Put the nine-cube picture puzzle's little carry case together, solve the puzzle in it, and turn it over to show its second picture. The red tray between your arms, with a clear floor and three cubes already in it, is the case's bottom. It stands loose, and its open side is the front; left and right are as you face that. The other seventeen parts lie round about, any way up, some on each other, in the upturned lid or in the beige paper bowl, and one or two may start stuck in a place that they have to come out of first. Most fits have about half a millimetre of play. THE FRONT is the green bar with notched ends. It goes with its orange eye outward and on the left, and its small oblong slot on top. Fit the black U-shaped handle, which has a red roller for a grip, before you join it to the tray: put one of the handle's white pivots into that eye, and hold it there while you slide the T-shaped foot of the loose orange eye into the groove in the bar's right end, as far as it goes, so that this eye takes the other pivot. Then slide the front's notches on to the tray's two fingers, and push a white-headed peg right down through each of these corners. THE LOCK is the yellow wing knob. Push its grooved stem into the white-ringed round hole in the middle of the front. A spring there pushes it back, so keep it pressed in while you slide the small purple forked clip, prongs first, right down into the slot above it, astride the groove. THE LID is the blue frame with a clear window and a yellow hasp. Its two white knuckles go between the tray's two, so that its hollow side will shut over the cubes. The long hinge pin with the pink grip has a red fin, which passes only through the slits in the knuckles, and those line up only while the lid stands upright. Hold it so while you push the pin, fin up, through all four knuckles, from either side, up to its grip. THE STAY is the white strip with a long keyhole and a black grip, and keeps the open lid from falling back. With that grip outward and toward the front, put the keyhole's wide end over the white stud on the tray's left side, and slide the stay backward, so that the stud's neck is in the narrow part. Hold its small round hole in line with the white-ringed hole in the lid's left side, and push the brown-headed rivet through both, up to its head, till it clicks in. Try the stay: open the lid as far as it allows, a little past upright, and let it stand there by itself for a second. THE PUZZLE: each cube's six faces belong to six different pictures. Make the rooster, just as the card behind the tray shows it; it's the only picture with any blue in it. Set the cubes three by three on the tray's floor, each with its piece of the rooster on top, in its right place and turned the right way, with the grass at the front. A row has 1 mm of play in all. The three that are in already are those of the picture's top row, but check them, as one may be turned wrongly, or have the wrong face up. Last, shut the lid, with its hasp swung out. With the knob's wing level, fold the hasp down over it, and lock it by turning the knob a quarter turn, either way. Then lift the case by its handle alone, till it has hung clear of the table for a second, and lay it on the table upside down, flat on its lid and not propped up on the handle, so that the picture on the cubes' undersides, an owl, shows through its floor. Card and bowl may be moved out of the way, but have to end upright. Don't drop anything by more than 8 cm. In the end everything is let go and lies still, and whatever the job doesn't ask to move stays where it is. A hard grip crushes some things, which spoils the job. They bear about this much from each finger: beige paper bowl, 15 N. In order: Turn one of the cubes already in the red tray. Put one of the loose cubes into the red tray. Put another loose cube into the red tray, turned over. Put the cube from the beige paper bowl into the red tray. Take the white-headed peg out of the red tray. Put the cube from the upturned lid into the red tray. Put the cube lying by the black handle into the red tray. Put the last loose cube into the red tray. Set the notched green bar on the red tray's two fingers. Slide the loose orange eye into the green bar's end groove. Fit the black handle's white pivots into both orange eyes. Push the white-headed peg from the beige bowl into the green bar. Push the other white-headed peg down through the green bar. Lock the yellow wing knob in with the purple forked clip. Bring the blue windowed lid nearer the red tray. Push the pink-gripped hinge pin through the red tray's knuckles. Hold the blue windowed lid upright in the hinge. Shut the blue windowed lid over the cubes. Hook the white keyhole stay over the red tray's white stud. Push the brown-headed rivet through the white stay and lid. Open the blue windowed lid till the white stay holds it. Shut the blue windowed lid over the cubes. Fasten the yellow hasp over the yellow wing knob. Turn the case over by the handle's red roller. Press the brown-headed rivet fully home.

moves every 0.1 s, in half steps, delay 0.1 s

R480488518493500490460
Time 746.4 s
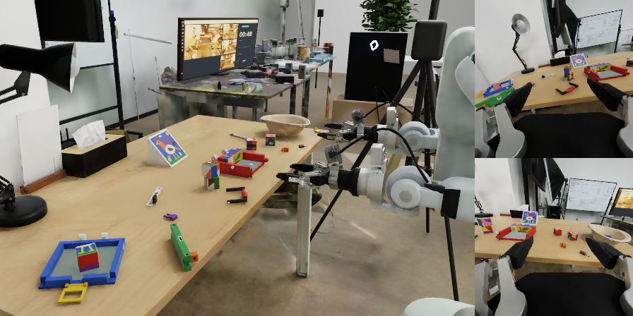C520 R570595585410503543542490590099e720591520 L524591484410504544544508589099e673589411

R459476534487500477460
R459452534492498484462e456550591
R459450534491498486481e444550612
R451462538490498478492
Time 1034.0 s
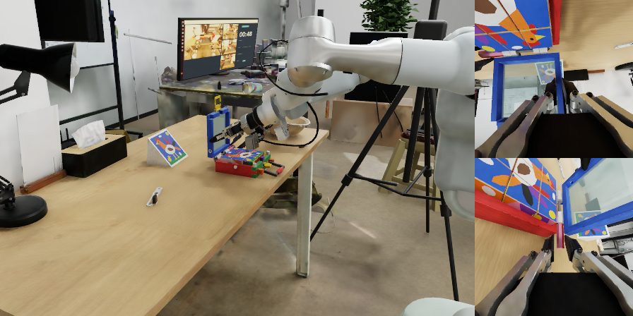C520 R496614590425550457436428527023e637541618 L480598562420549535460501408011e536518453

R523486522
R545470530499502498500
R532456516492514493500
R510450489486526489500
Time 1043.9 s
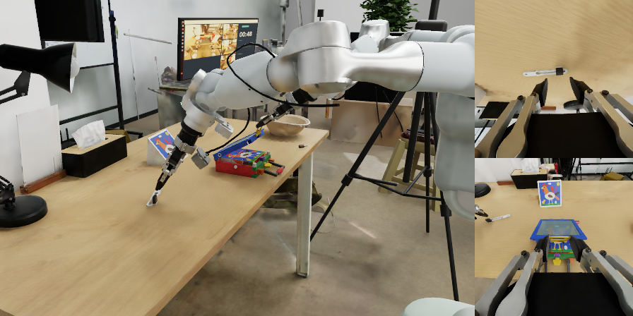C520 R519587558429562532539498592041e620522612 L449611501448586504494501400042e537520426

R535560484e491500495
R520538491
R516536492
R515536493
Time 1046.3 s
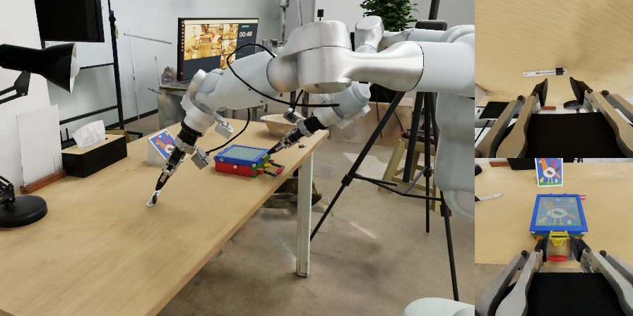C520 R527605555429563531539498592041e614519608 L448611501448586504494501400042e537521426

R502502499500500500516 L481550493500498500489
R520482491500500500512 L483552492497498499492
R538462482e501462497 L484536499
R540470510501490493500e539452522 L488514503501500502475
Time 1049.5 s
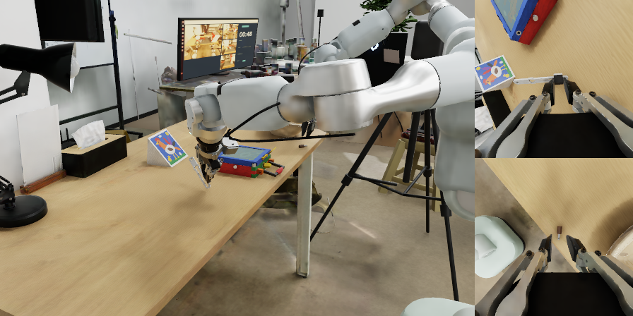C520 R566612619475596488455500589031e656486616 L480612522492582556555550434017e542534410

R503500505 L544500528519488469490
Re480478485 L540500525517490470490
Re473472479 L542502525515490471490
R501498506 L544504524514490469490
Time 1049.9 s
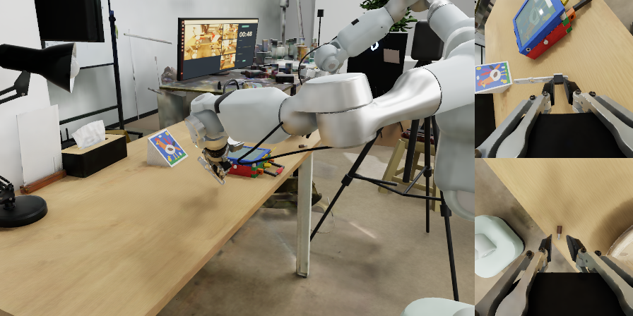C520 R566612619475596488455500589031e654484614 L487611527503576565569545444017e543539409

L546502527514490467490
L543502526513490466490
Re476478482 L546502529513492466490
Re474476481 L540504524510494469490
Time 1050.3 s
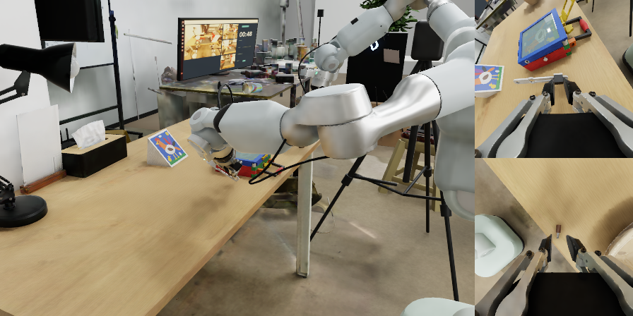C520 R566612619475596488455500589031e652482613 L497612533517565574584530454017e544544410

L534502522508496474490
L526500519508496479490e504528509
L516500510503498488490e504520505
L513500509504498489490
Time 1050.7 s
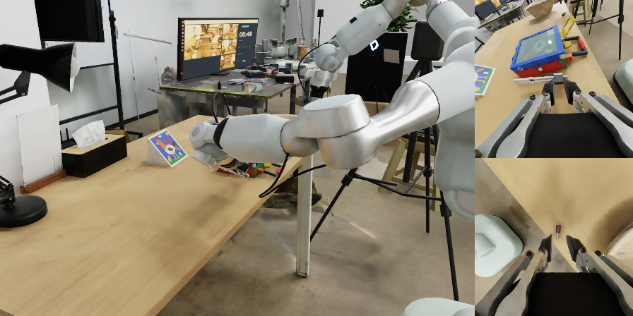C520 R567612620476596489455499589031e649479611 L502613536524558577589519458017e545549411

Re481486487 L514494511504498489490
Re480484485 L518500510503500488490
L517498512504500489490
L514498511504500489490
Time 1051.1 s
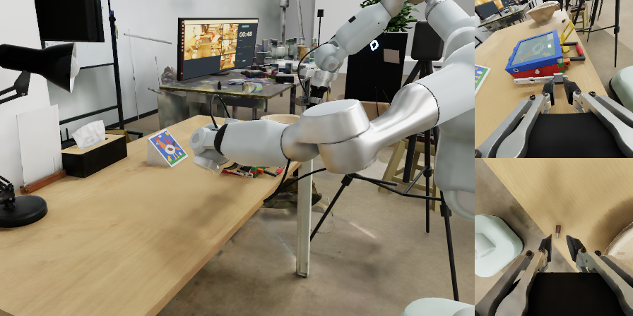C520 R566612620476596489455499589031e648478610 L505613537528554579590513459017e545551412

L514498511504500489490
L510498508503498492490
L506498504
L503496503
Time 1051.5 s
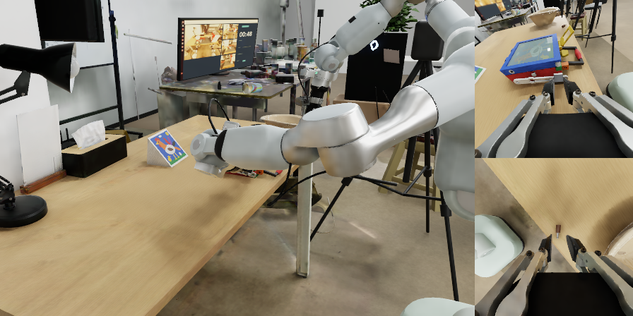C520 R567612620476596488455499589031e647478610 L507613538530551580591509460017e545552413

L500494504
L500496504
L501496502
L502496504
L501496502
hold
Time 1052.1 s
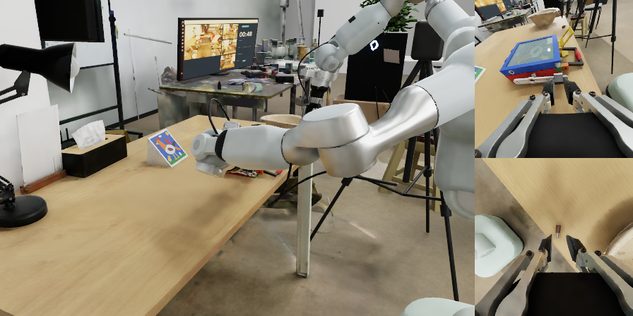C520 R567612620475596488455499589031e647478610 L507613538530551580591509460017e545552412

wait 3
R489528494500508500500
R477556489500514500500
R489546485498508496500
R496530491
R489526496
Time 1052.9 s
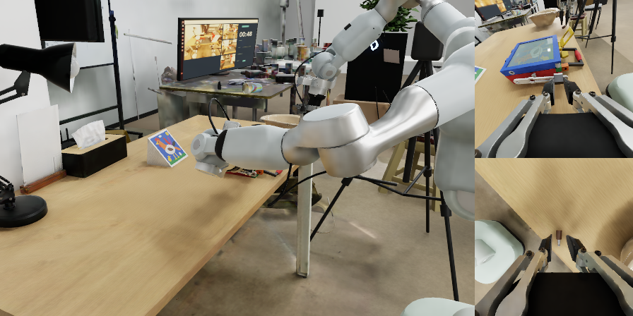C520 R563619618475596490461499592031e642482611 L507613539530551581591509460017e545552412

R496520495500500500475
R498508496500500500475
R498502496500500500484
R500502496498500501495
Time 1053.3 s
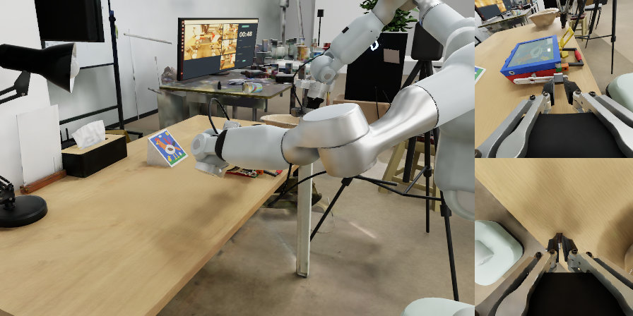C520 R563622618475596491461499592011e641483611 L507612539530551581591509460017e545552412

R500502496498500501495
R502502495500500500495
R500476496
R500452496
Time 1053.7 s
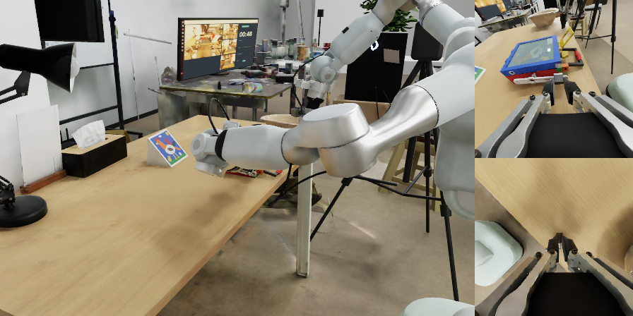C520 R563621617476596490461499592011e641482610 L507612539530551581591509460017e545552413

R471428485500490504490
R452424467499482507490
R428426454498476510490
R419434449499476512490
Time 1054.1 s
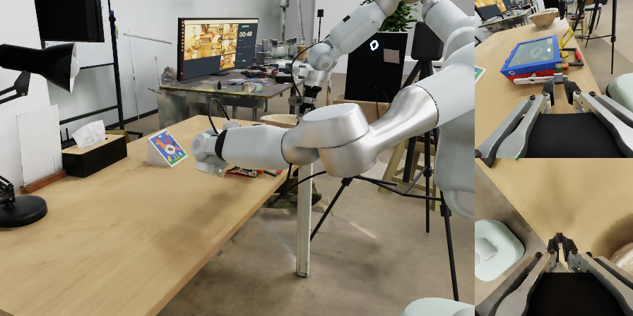C520 R555607611473595486451500587011e641477607 L507612539530551581591509460017e545552413

R424452454500480509490
R434468458501484506490
R440478461501486506490
R462486476500490504490
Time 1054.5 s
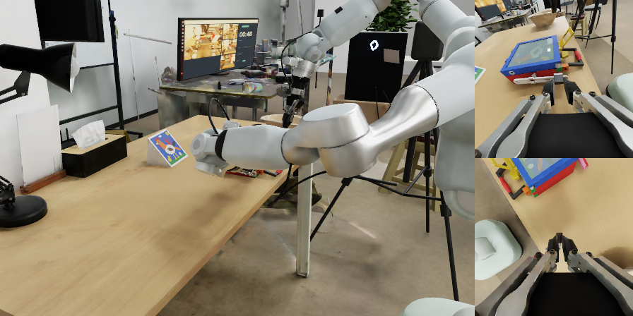C520 R543600603471594482442497581011e635475603 L507612539530551581591509460017e545552413

R460490476500490504490
R449488466501488506490
R438484456501486506490
R459490473500492504490
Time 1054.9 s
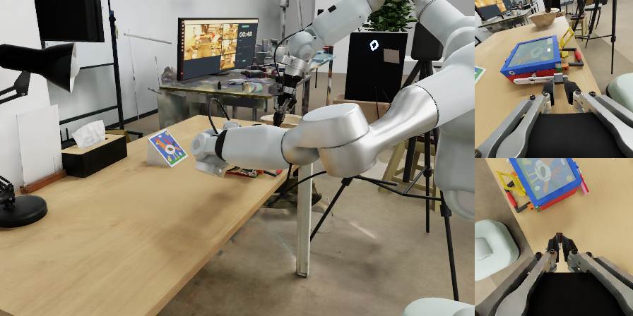C520 R533597595469593479434495575011e629476600 L507612539530551581591509460017e545552413

R460494475500492504490
R449494466501490506490
R437492454501486506490e465522492
R459494473500492504490e479518498
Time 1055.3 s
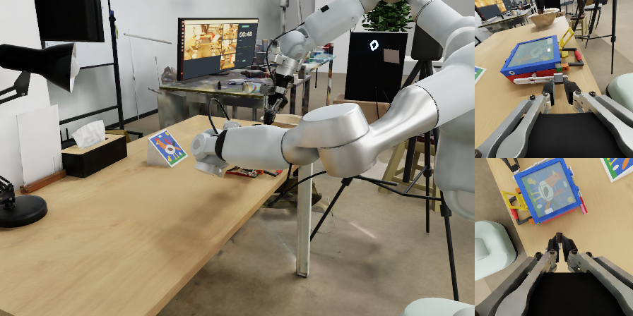C520 R523596588468592477429493570011e623478598 L507612539530551581591509460017e545552413

R457496474500492504490
R447498465501490506490
R437498454502486508490
R459498473500492504490
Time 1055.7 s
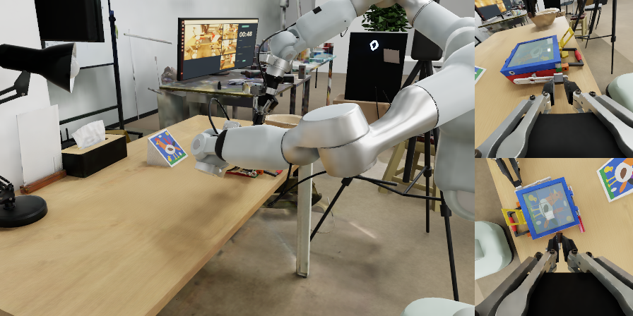C520 R515596582466591475426491566011e617482596 L507612539530551581591509460017e545552413

R459500473500492504490e477526497
R447504467501490506490e472534495
R439506453499488507490
R457502469501492506490
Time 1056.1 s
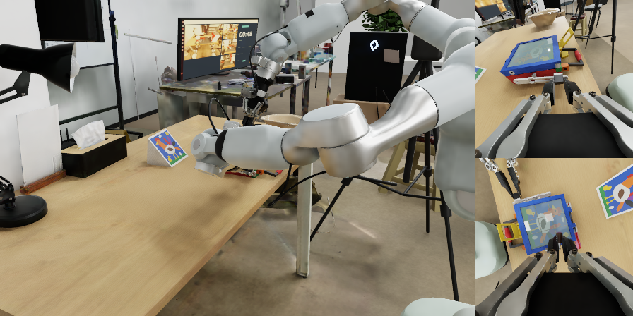C520 R505597574465589471421488560011e610487593 L507612539530551581591509460017e545552413

R458504475501492506490
R448508469502488508490
R440514455502486508490e460552485
R461510472500492504490e478542499
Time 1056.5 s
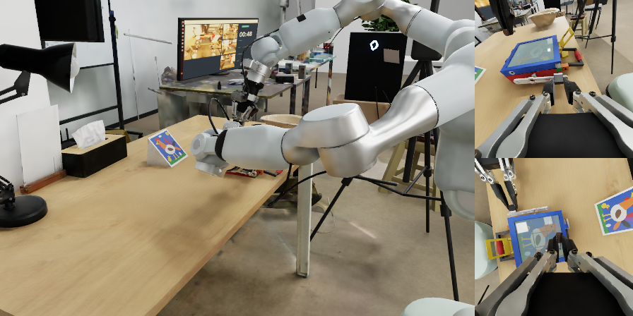C520 R495599567463588470417483553011e604493589 L507612539530551581591509460017e545552413

R459514473498492505490
R448520469500488509490
R446526459500486509490
R463520477501492506490e478546490
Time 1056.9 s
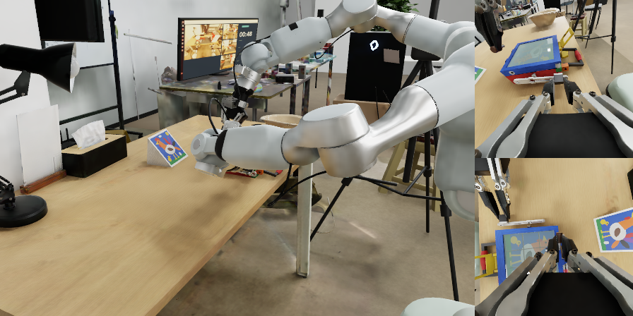C520 R488602562462586466414480547011e598501587 L507612539530551581591509460017e545552413

R469518486501494506490e486544498
R472518482498494505490
R475520485500494504490
R480516485500494504490
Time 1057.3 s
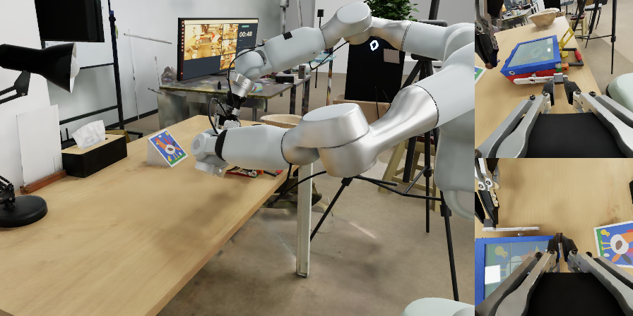C520 R481607557460585464412477542011e594510584 L507612539530551581591509460017e545552413

R483512492502496504490
R486510493502496504490e496528500
R488508492e496528502
R488506492497498503490
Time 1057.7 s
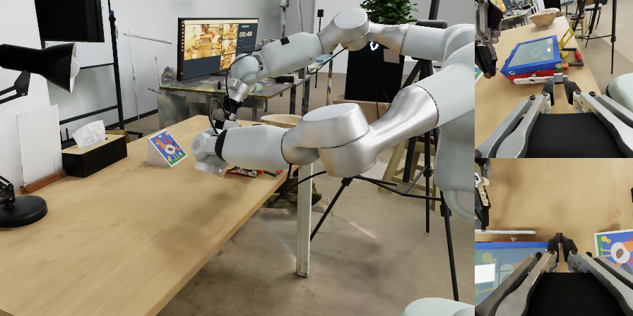C520 R479609555460584463411475539011e592514582 L507612539530551581591509460017e545552413

R488506497
R488508492501496502490
R492506493
R496502500
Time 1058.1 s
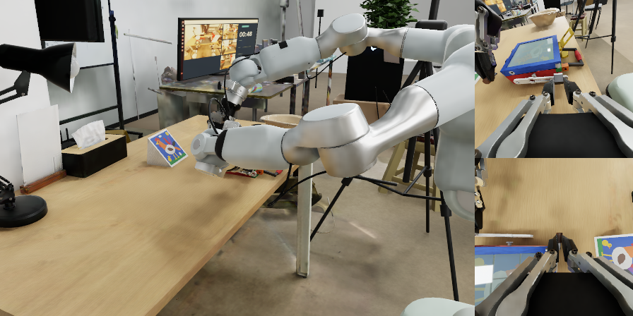C520 R477611554460583462411474537011e591517581 L507612539530551581591509460017e545552413

Re503508507
Re503508507
hold
R500498504
